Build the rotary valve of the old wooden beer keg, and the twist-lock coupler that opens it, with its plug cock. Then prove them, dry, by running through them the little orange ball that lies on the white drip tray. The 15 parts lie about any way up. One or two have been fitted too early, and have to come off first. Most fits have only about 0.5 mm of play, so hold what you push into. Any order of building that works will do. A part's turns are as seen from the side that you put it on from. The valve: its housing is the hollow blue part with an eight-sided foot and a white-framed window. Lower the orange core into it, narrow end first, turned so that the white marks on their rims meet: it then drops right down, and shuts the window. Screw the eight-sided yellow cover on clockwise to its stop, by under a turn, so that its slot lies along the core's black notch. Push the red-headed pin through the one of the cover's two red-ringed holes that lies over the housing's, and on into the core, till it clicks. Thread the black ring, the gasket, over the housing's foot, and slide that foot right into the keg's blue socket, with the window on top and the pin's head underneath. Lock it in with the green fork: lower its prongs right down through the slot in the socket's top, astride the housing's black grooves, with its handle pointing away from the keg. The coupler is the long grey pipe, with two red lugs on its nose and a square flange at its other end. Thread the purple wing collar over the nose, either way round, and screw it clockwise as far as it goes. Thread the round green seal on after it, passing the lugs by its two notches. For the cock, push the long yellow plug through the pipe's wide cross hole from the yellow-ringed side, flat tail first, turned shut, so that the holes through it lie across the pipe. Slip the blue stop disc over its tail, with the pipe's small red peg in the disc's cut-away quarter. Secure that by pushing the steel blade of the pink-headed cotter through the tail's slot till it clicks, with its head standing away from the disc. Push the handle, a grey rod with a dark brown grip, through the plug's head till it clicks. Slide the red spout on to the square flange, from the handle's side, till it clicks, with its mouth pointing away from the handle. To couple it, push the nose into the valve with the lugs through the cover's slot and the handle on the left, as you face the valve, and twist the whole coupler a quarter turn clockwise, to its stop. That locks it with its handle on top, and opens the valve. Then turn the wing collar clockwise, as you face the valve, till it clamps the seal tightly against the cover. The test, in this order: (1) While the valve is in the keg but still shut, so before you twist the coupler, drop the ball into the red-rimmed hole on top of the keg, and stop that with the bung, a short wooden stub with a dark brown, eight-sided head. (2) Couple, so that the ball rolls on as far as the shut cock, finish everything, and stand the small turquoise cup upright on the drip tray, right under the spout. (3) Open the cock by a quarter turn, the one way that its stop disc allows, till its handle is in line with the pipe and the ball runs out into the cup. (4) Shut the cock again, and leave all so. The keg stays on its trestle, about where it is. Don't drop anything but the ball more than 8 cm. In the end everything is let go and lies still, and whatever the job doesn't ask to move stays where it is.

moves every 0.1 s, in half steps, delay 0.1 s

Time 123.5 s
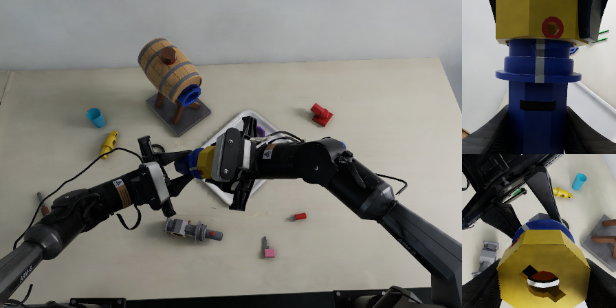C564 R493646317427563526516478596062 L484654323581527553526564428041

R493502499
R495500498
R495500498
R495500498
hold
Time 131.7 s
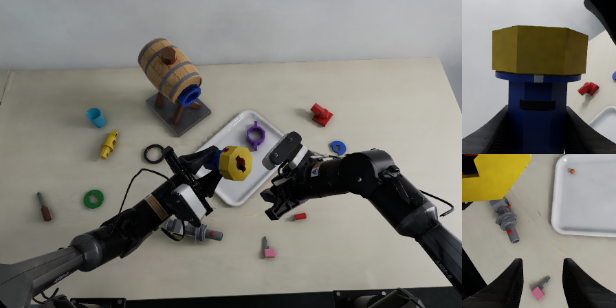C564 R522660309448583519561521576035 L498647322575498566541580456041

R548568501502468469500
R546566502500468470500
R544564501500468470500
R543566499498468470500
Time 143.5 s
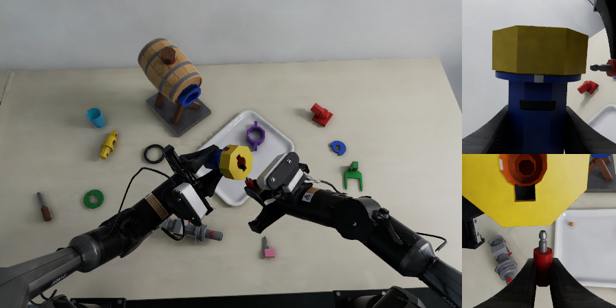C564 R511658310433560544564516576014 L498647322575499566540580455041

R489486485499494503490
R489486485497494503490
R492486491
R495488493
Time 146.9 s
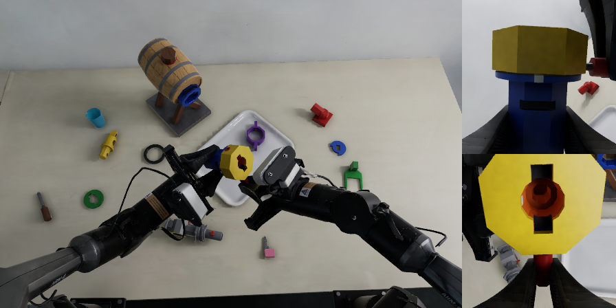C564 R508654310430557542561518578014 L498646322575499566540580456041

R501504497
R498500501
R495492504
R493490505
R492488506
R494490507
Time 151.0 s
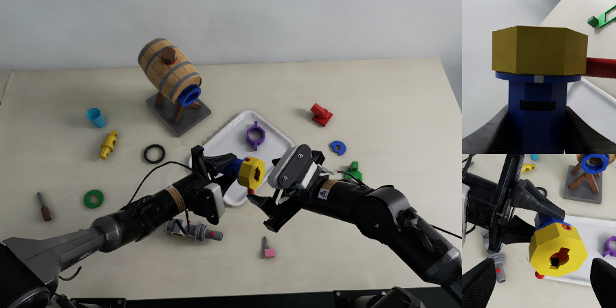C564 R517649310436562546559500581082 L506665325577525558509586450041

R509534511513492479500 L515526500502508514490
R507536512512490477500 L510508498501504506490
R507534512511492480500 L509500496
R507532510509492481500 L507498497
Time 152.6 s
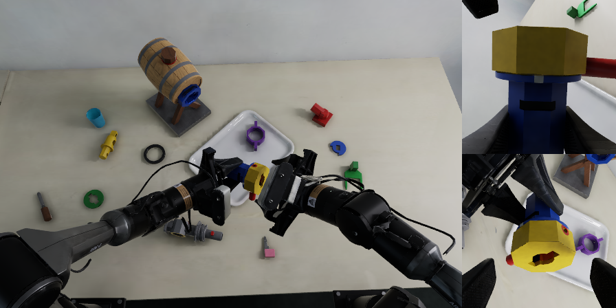C564 R520660313447568550542470585082 L508670325577532555499587450041

R501504502
hold
hold
hold
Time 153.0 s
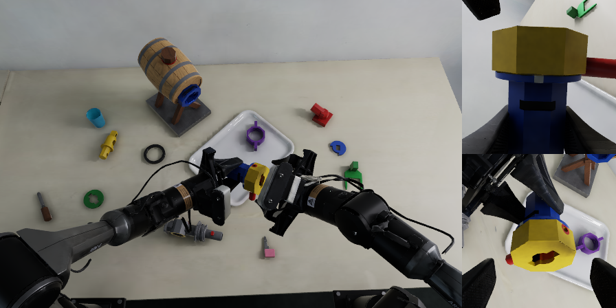C564 R520661313447568550542470585082 L508670325577532555499587450041

hold
hold
R491512510
R484522518
R481526521
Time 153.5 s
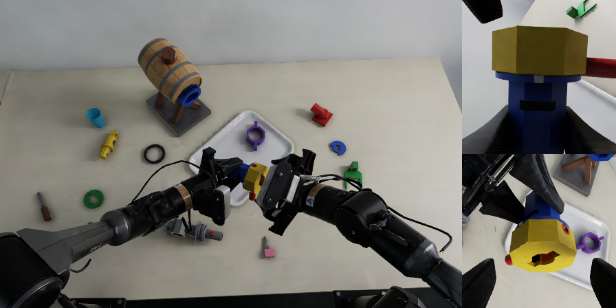C564 R520661314448569550542470585082 L508670325577532555499587450041

R485520515
R485516511
R486512508
R486512508
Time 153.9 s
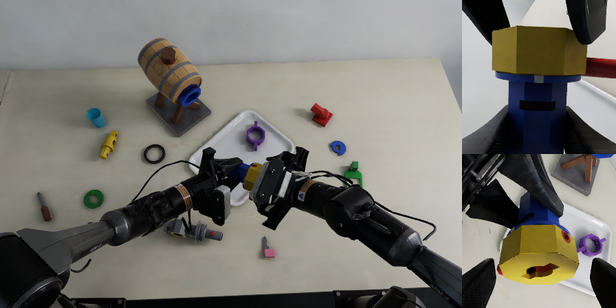C564 R518665317448569551543470585082 L508670325577532555499587450041

R488512507
R488512507
R488512507
R492508506
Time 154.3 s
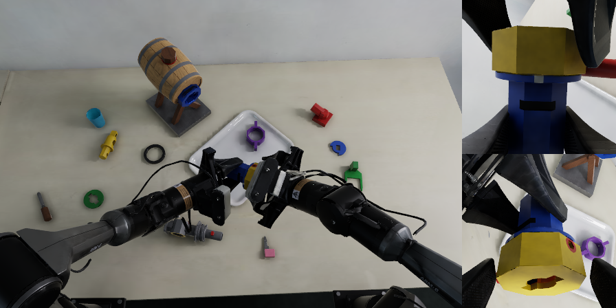C564 R516668318448569550543470585082 L508670325577532555499587450041

R494504502
hold
R497500499500498500468
R497500499500498500468
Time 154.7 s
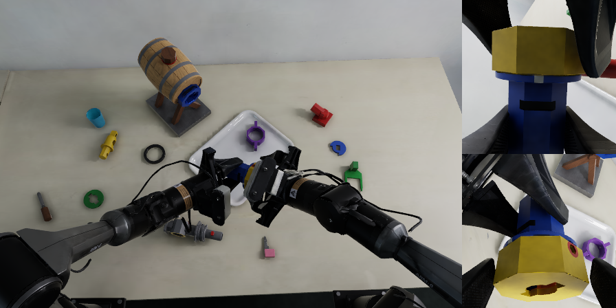C564 R515669319448569550542470585075 L508670325577532555499587450041

R497500499500498500481
R501498502500500500488
R501498502500500500488
R501498502500500500488
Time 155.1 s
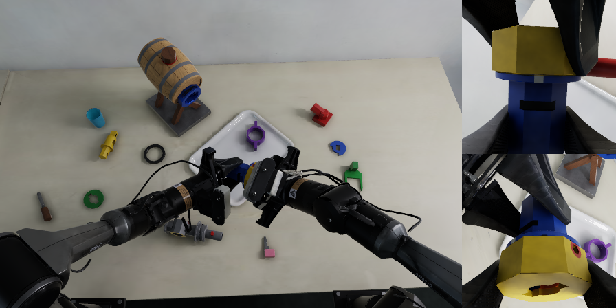C564 R515669319448569550542470586062 L508670325577533555499587450041

hold
hold
hold
hold
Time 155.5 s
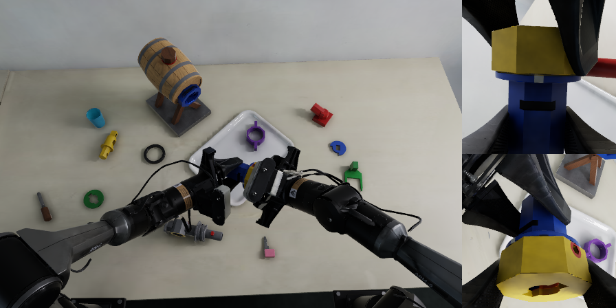C564 R515669319448569550542470586062 L508670325577533555499587450041

L500500500500500500515
L500500500500500500515
L500500500500500500510
R498494501
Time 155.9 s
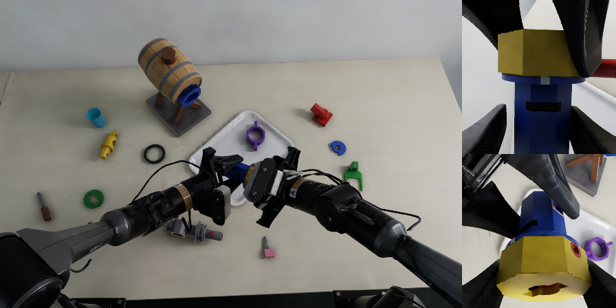C564 R515670319448570549541470586062 L508670325577532555499587450054

R496492502 L498504501
R496494502 L498504501
R496494502 L486498493
R498494501 L474494485
R498494501 L451492471497496503525
L430492465494494502525
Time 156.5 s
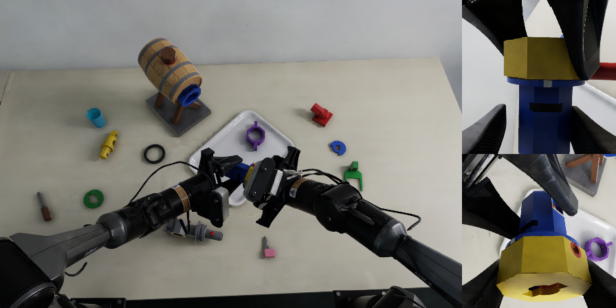C564 R515669319448570549541470586062 L508668324578531555500587451054

L441498473494494502511
L436514493486482504500
L428528509480470504500
R511482484509498505490 L413538516475460502500
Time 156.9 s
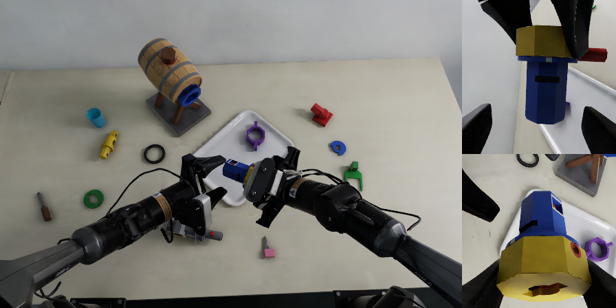C564 R515669319448570549541470586062 L498665320575532558502587450079

R522468466517498510490 L409540515472456501500
R531456450526496515490 L409542511471456499500
R534454442532494519490 L409542507470458500500
R526452450536494522490 L411544501469460498500
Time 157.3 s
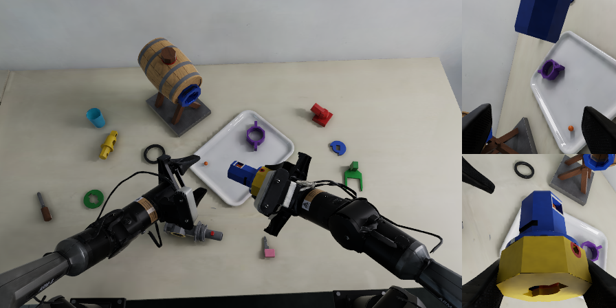C564 R519663314443561555543464583062 L485669322561539568515579441079

R517450458536494524490 L415546495468460496500
R507446471535496526490 L422546490465460495500
R501442478533496527490 L425546489465460495500
R498436486532498528490 L434544487463462494500
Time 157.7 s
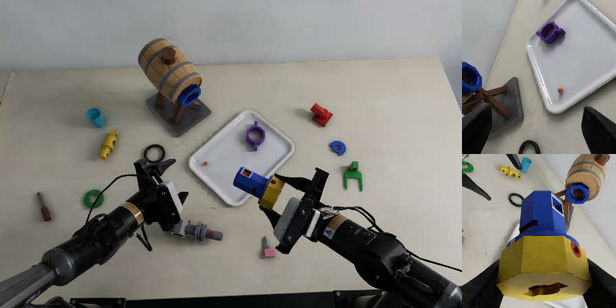C564 R521655306434540563545454576062 L473674323548549573530569434079

R500430489532498530490 L440542487461464495500
R506428489532498530490 L454536494460466493500
R512426488534498529490 L465528504459466491500
R523428482534500529490 L480516528461468491500
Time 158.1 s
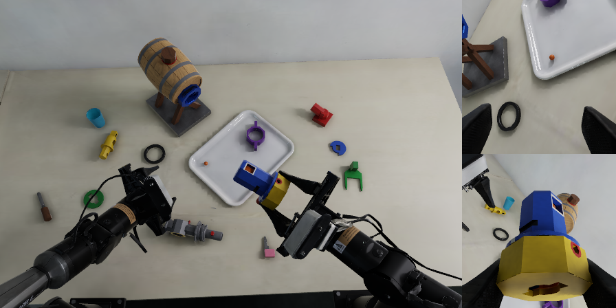C564 R521643304428517568552449568062 L465679322536562570545555429079

R531432476534500529490 L487514545461468491500
R524456485523502518490 L485522561461468491500
R512480493511502510490 L484530570460468489500
R506496499 L480542570464466487500
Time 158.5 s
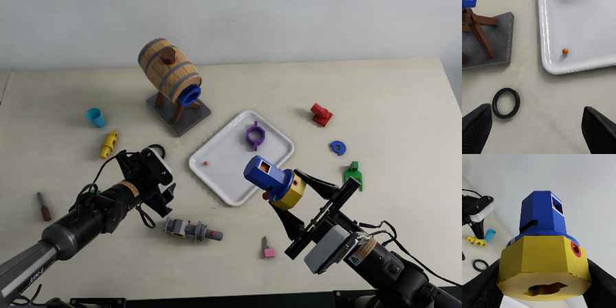C564 R524633301427495568559446560062 L463679331527572564561538431079

R504504500 L474550566466464486500
R503504501 L464558557469464485500
R503504501 L459560551471462484500
L471546530478474490500
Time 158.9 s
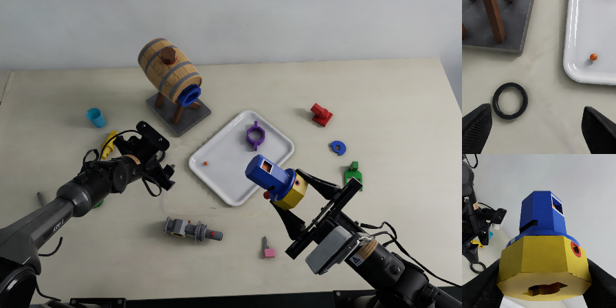C564 R524633301428494569560446559062 L459684342522579557574525438079

L472542521481478491500
L470542517483478490500
L467544519482476488500
L476534510485484491500
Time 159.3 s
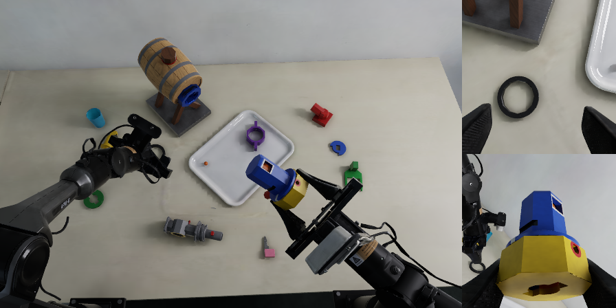C564 R525633301428494569560446558062 L454691348518583553585513450079

L481530506488488492500
L484528503489488494500
L484528503489488496500
L484528503489490496500
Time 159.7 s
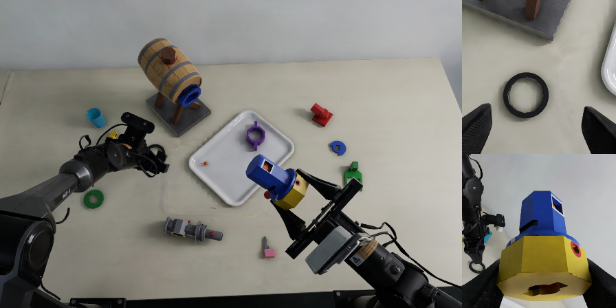C564 R525633301428494569560446558062 L450694350518584551590508456079

L484526503491490495500
L484526503491492495500
L486524502491492495500
L487522501492492497500
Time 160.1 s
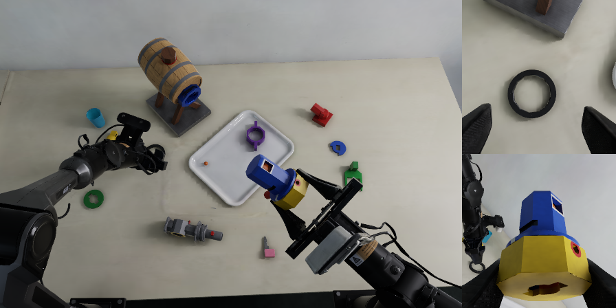C564 R525633301428494569560446558062 L448697352517585550592504461079

L491518499492496497500
L494514496493498499500
L496512495
L498514494
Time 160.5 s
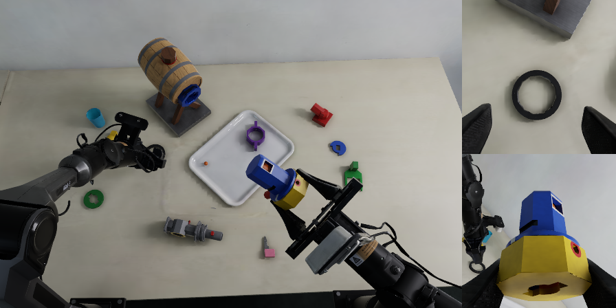C564 R525633301428494569560446558062 L447698352517585550593503464079

L497514493
L499514492
L498510494
L498506496
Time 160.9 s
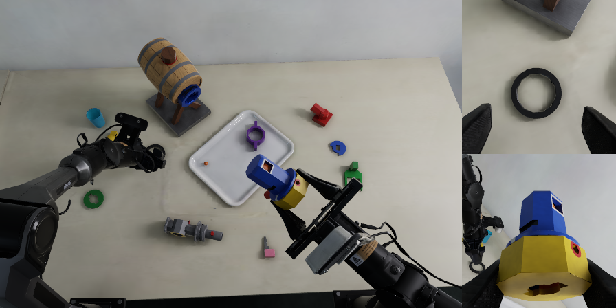C564 R525633301428494569560446558062 L447698352517586548593502464079

hold
hold
hold
hold
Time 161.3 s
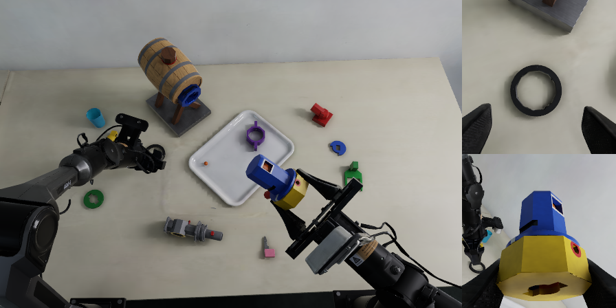C564 R525633301428494569560446558062 L447699352517587547593502463079

L504516509
L505532517
L505526515
L506524519504498498500
